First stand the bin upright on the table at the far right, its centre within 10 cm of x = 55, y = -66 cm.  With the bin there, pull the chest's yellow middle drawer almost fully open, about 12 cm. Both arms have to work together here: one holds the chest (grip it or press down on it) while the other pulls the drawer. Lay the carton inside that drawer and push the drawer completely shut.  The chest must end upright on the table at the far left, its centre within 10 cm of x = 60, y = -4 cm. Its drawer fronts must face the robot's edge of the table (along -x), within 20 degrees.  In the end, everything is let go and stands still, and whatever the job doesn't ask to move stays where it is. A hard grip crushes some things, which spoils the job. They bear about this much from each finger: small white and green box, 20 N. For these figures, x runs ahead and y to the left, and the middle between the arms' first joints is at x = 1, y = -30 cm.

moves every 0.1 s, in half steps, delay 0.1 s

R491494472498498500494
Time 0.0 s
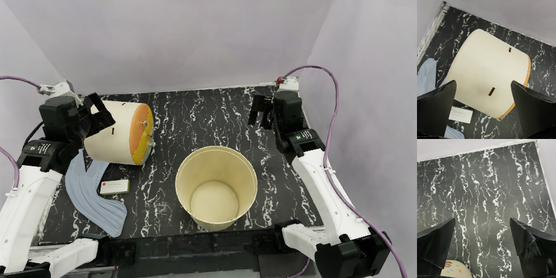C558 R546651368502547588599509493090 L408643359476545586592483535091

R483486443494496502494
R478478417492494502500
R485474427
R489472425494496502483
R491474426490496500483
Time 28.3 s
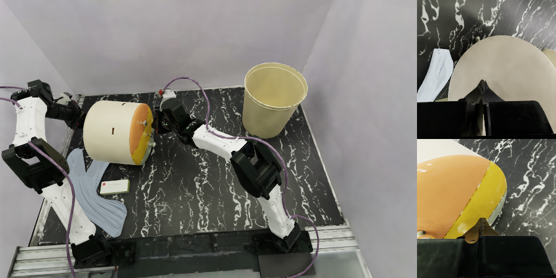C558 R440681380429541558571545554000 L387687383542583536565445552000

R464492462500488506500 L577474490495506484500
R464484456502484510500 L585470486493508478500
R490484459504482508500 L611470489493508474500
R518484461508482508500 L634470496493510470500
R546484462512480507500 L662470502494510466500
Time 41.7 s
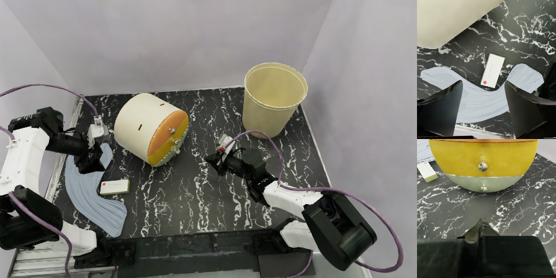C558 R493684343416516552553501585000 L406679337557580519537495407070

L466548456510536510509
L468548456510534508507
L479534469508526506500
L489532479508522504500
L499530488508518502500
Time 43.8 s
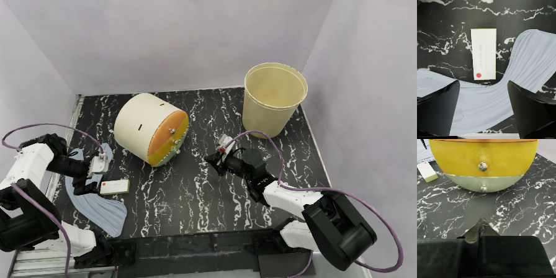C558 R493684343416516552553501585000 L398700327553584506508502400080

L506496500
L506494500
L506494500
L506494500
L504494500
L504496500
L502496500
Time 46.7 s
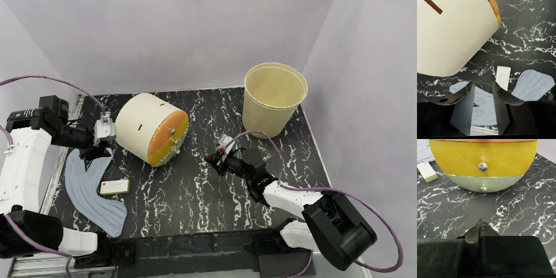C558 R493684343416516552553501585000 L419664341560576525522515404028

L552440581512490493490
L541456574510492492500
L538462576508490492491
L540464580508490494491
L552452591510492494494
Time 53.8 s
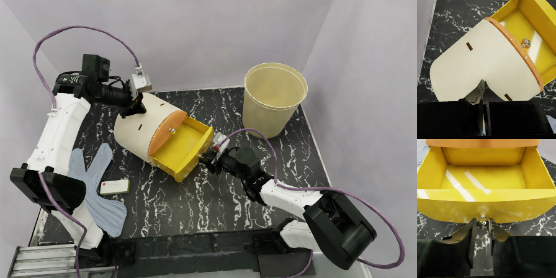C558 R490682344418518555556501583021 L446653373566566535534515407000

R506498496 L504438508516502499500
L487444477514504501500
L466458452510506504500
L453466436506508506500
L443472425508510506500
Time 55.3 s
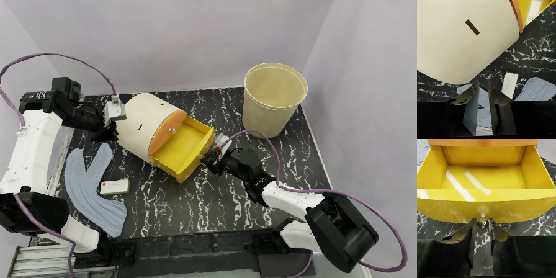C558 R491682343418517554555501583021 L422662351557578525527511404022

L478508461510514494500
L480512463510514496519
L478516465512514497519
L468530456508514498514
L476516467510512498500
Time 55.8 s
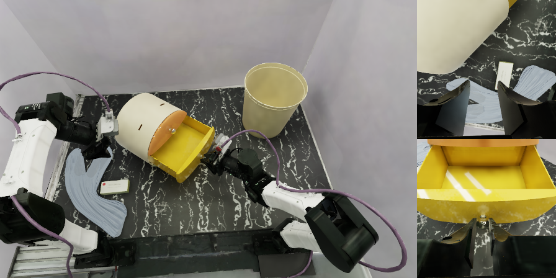C558 R491682343418517554555501583021 L415670344556580520522508403046

L475518469510512500521
L473526469508514502521
L462540458504512504515
L467526470506510504500
L469530471506512504512
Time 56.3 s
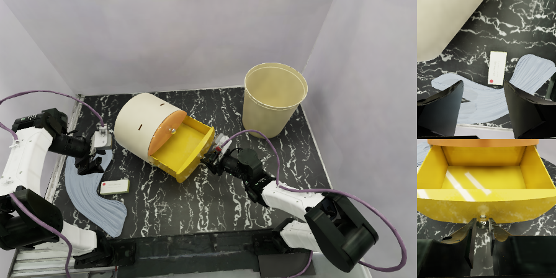C558 R491682343418517554555501583021 L407680336556582513518503402068

L467536470506512504512
L464548464502512504509
L469538473504510504500
L479534487508510502500
L488534495510510500500
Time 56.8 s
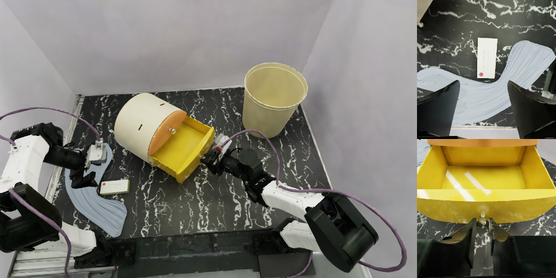C558 R491682343418517554555501583021 L401689329555583507514499401080

L492536496508508500500
L494532500508506500500
L494526502508506500500
L494522504508504500500
L494518504508504500500
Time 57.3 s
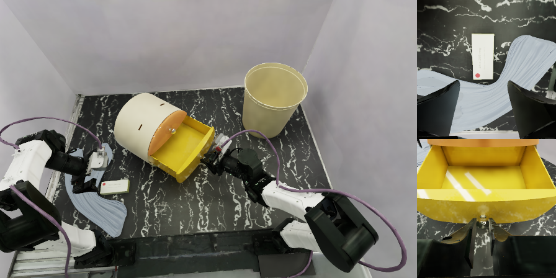C558 R491682343418517554555501583021 L400696327555583505511499401080

L496516504506502498500
L496516502506502498500
L498516500
L500512500506502498500
L500504504506502498500
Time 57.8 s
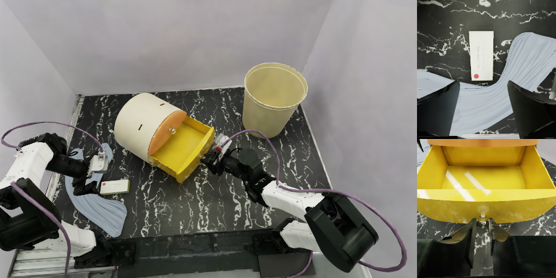C558 R491682343418517554555501583021 L399699326555584504510499401080

L500500506506502498500
L500498506506502498500
L500498506506500498500
L500496506506500498500
L500496504506500498500
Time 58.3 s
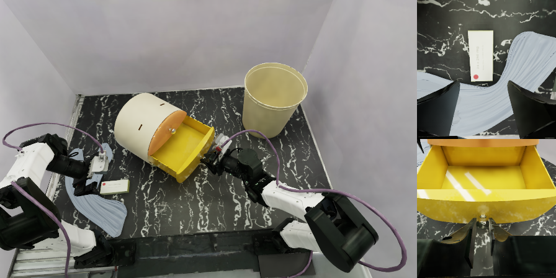C558 R491682343418517554555501583021 L399700326555584504509499400080

L502496504
L504496502
L506496502
L506496500
L504494502
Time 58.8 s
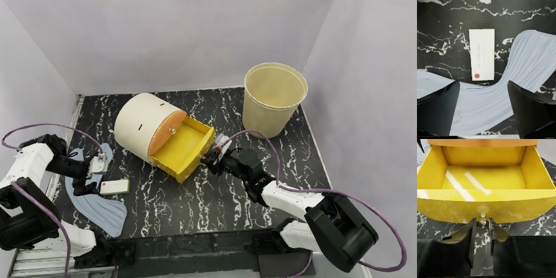C558 R491682343418517554555501583021 L398700326555584505509500400080

L504494502
L504494502
L502494502
hold
hold
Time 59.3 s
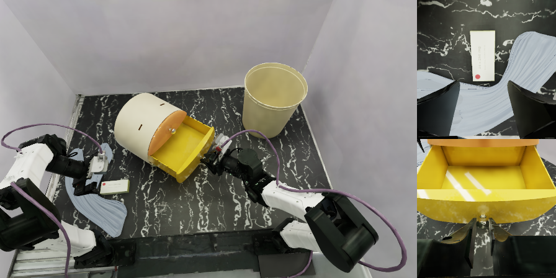C558 R491682343418517554555501583021 L399700327555583506509501400080

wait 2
R500500500500500500509 L516526503500498500495
L530552507500498500495
L532556509500498500492
R500500500500500500519 L523558515500498502495
R500500500500500500519 L507558520504496502500
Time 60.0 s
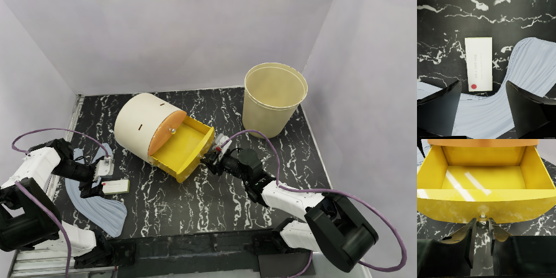C558 R491682343418516554555500584023 L402705326556583505509500400073

R512506493498500502534 L501560514
R525518483496500502521 L502560508
R539528472496500504534 L502548510
R552538462496498504521 L502538510
R540534468494498502514 L502526508
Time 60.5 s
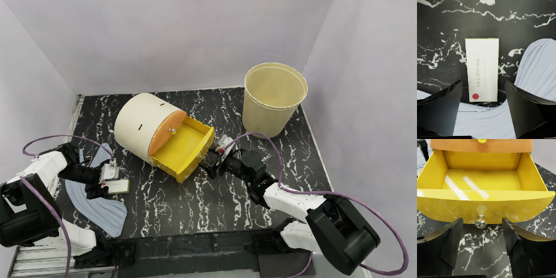C558 R492681343417512555555498583065 L403713327555583507510502400071

R521524477492498502500 L504520504
R507518482492498500500 L504516500
R507524484490498500500 L506516498494498498500
R507526484488498497500 L506516496492498498495
R507526484488498497500 L506516496492498498495
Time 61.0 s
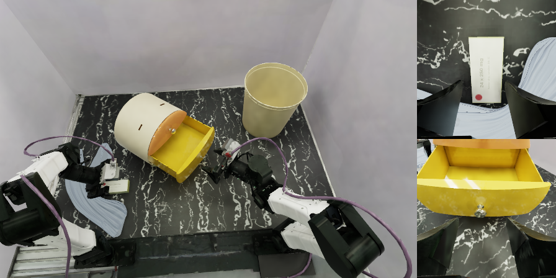C558 R496681341417510555555497583079 L402714328554583509510505401071

R509526486488500497500 L506514496494498500490
R508524490490500498500 L504508496496500500490
R506522494490502498500 L502502498500500500490
R504514498492502498500 L498500502500500500490
R502508500 L498500502500500500490
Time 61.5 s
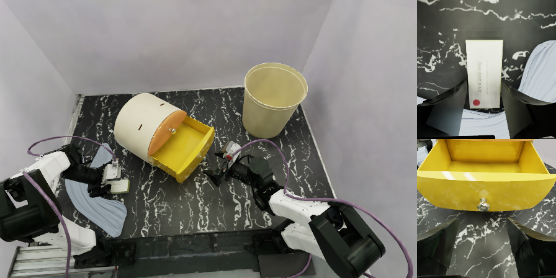C558 R497684339416512554554499584079 L403716328555583507511501401055

R500504502 L498500500500500500490
L498498500500500500490
R500496502 L498498500500500500490
R500496502 L498498500500500500495
R498496502 L498498500500500500495
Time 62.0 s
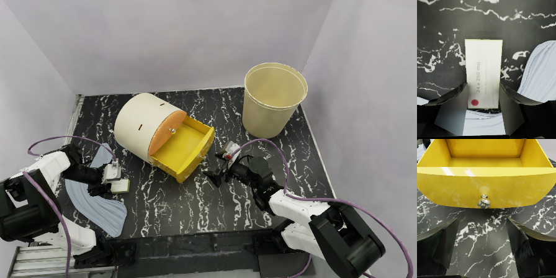C558 R497685339417514553554501584079 L403716328555583507511501401048

R498494502 L504470498500500504495
R498496502 L510440494498498506505
R498496502 L512426493498498508500
R498496502 L518408491499496512500
R498496502 L523404481499494514500
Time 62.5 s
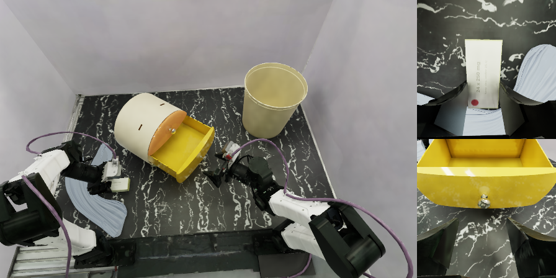C558 R497685339417514553554501584079 L405711328555583507511501401048

R498496502 L527404471495492514500
R500496502 L517428475495492514500
R500496502 L519430473495488514500
R500496502 L523432471495488514500
R500496502 L531420471497486516500
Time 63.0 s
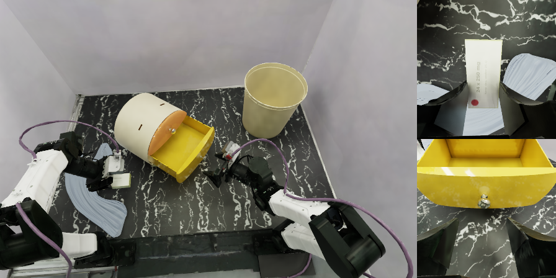C558 R497685339417514553554501584079 L411697325551586508513502401048

R500496502 L521430479501488514500
R500496502 L523432481501484514500
R498496502 L527434479501482514500
R500496502 L537424480503482516500
R500496502 L525436485505484512500
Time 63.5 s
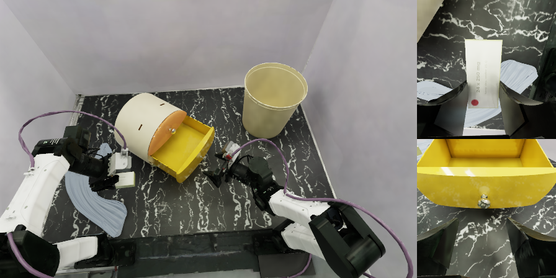C558 R497685339417514554554501584079 L420685322546588510517503401048

R500496502 L525434489507478512500
R500496502 L528438491505474512500
R500496502 L542428496507474512500
R500496502 L530440499510478510500
R498496502 L530440507512470511500
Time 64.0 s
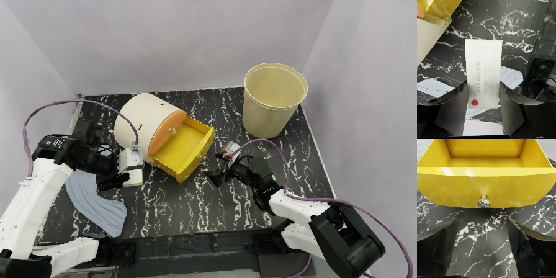C558 R498685339417514554554501584079 L430673319542590513522504403048

R498496500 L533442512512468511500
L549432518514466511500
L535444522512470509500
L535454532512464509500
L540458536512462511500
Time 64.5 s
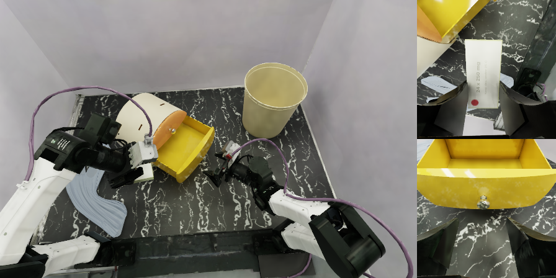C558 R497685339417514554554501584079 L440664318537591520532508406048

L556450545514460511500
L544456540514468507500
L540460548516464507500
L540464552518462507500
L555456563520462509500
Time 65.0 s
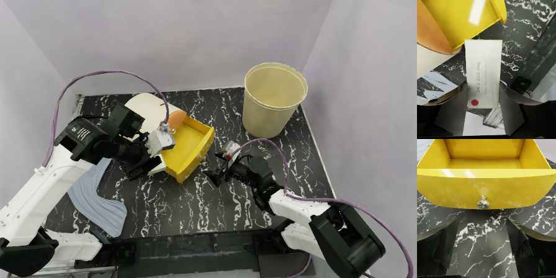C558 R497685339417513554555501584079 L450658323529592526545510411048

L546466552520470505500
L541472558520468507500
L539474560520466507500
L559464573524464505500
L545474562522470503500
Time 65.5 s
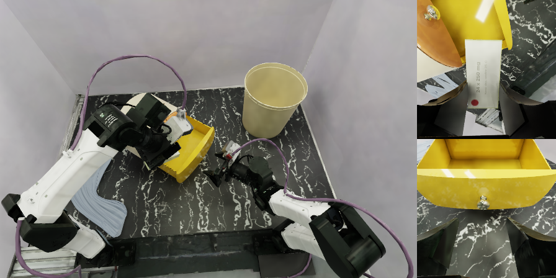C558 R497685339417513554555501584079 L462655331521592533556516419048

L539488562522470503500
L535492564524470503500
L550486578528468501500
L543488566526474499500
L521516555524478499500
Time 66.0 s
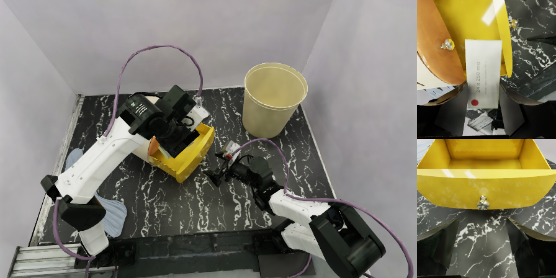C558 R497685339417513554555501584079 L473656340515590540566521428048

L500538546524480497500
L498536546526482493500
L496530548531486487500
L500516552533488484500
L498500548533490484500
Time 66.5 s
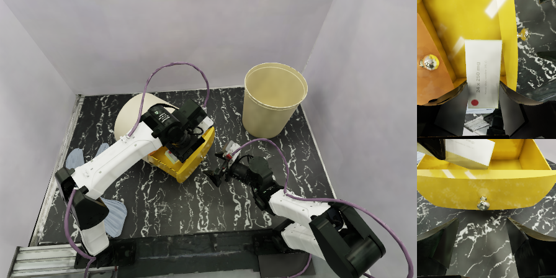C558 R497685339417513554555501584079 L473672342506592539569524432048

L498498548531492483500
L500498548529492485500
L494500542527494487500
L496488542527494487500
L498482540527496489500
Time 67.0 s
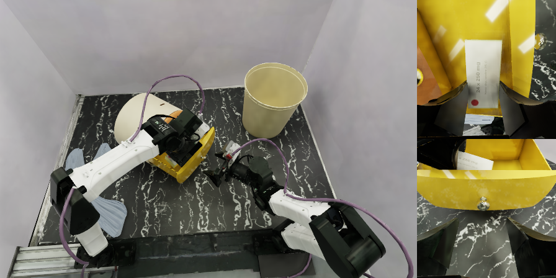C558 R497685339417513554555501584079 L471681344507591541571524434048

L500476538525496489500
L498476536525498489500
L496476534522498491500
L494478532522498491500
L496476532522498493500
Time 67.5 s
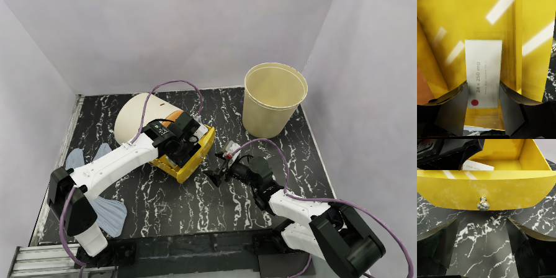C558 R497685339417513554555501584079 L470686346508590543572525435048

L497480530522498493500
L499474530520496493500
L499470528520496493500
L501466526520496493500
L501466526520498493500
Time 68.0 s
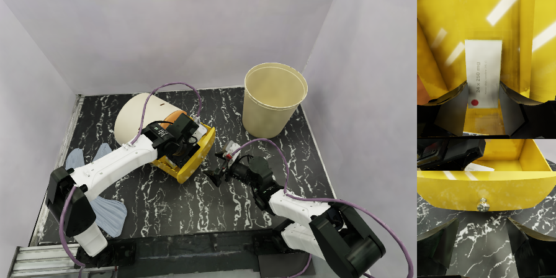C558 R497685339417513554555501584079 L470688346509589544572525435048

L499466526518498493500
L501466524518498493500
L499468522516498495500
L499474518514498497500
L495486514510498500500
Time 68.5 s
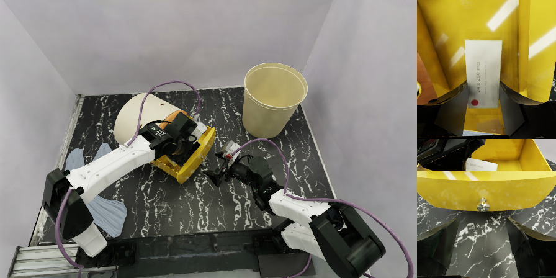C558 R497685339417513554555501584079 L471685348512587549573526436048

L494496508
L494504504
L496506500
L498506498
L500506498
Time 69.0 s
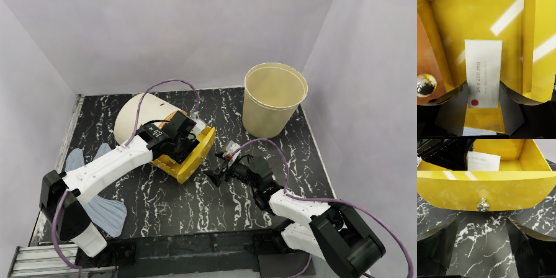C558 R497685339417513554555501584079 L470683350512584552573528438048

L500504498
L502504498
L500504498
L500504498
L500504498
hold
L500504498
L500504498
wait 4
L500504498498500500514
L502504498498500500510
L502502498498500500508
hold
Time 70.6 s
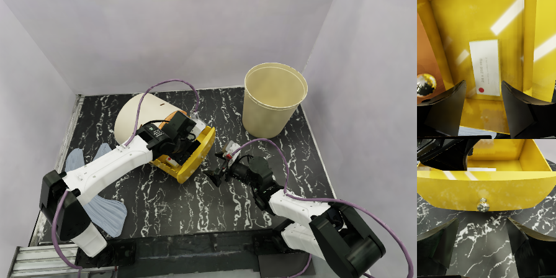C558 R497685339417513554555501584079 L470683350511585552573528438058

hold
hold
L508472498
L514442495
L522410493
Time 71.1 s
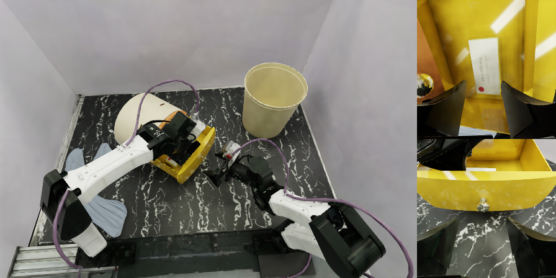C558 R497685339417513554555501584079 L470683349510586551573529438058

L522396491
L519412483
L505422474
L496426468496494506500
L492424468496494504500
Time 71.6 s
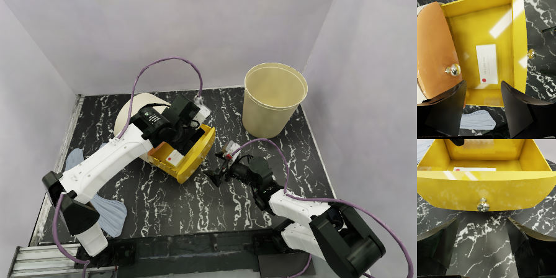C558 R497685339417513554555501584079 L475665350514584553573527438058

R490500508 L464432466498486500500
R477500515 L434446465498482498500
R467500522 L410458464498476498500
R469496523 L421456470504480494500
R469488527 L415450478509476488500
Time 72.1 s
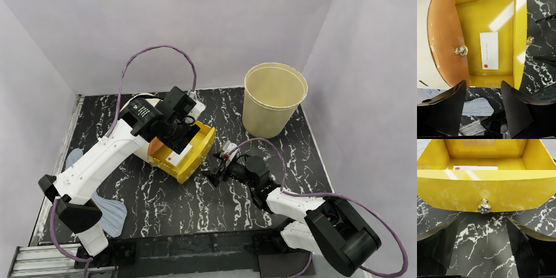C558 R496686339417515553554501584079 L471657345511586550576526440058

R469484529504502504500 L413456484511474486500
R460486532 L402466489511470486500
R469490527 L424472494511476488500
R463488528 L430470497515476485500
R454488534 L432472499517474483500
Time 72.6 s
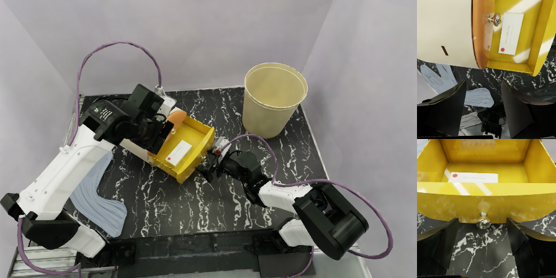C558 R490686343417515553554501584079 L453652342506585553585524453058

R442488541 L416474498517470483500
R452488534 L434472501517476483500
R452488534 L438470497519476483500
R448488536 L438474495521474481500
R438488543 L426480495521470481500
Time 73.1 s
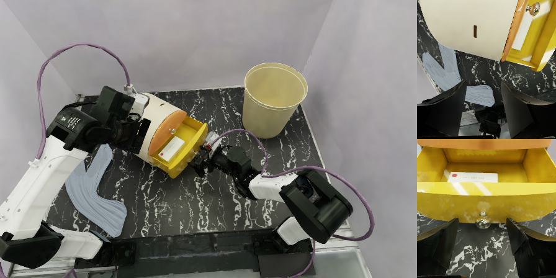C558 R482687349417515553554500584079 L438650341501581558593521469058

R436488543 L416476492523468481500
R438488541 L418470490527468479500
R444490537 L428474491527470481500
R452494532 L428478489527472483500
R459498526 L430480489529472483500
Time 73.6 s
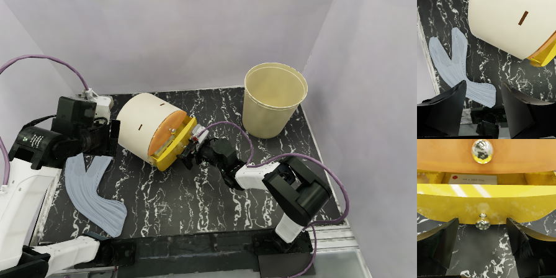C558 R472685356417513554554500584079 L419648337493576565598516492058

R465500522 L432480491529474485500
R469500521 L430480489529474487500
R471502517 L431478487531476487500
R471506517 L425480486531476489500
R469508513496502500500 L423480486528482493500
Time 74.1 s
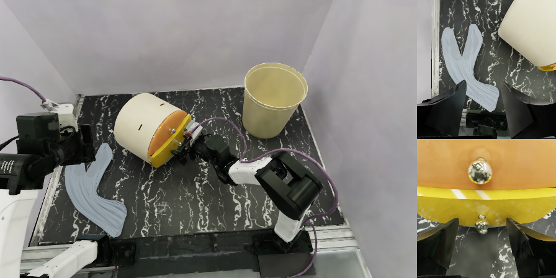C558 R467684360417512554555499584079 L403648332483569570598508515058

R467508510496506500500 L422474490528488497500
R466508506496510498500 L424474494526492499500
R472508505496508498500 L450478502520500501500
R458508508496518498500 L481480511516508503500
R445508511494528500500 L505482516514514503500
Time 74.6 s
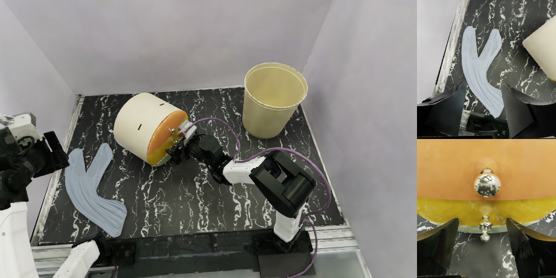C558 R462684360419512557557499582079 L386647326473563573594503533058

R427508517496540500500 L511484517512514503500
R423508520496548500500 L507486514512510503500
R427510529496552500500 L505486514510508502500
R434510535494554500500 L503486512510506504500
R442512543494556500500 L502486510510504504500
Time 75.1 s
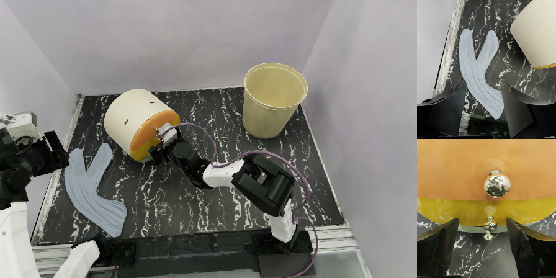C558 R447684361432511572572498569079 L387646328476562575596502529058

R450514548494558498500 L502488506508502502500
R453516554494560498500 L500492504
R457520554494560496500 L500496502
R465524558494560494500
R471526561494560494500
